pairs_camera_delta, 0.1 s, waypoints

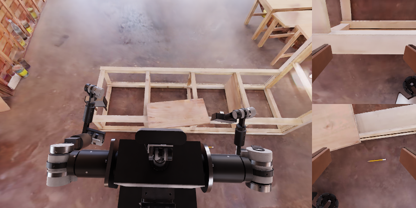R 468 126 1242, -3 22 97, 99 16 -1, 74. L -447 44 1318, 1 52 86, 100 1 -1, 74. Camera 1582, 0 -48 -87

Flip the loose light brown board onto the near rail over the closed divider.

R: position x=-52 y=+18 z=+14 rotation rx=+0.7 ry=-2.7 rz=+8.4
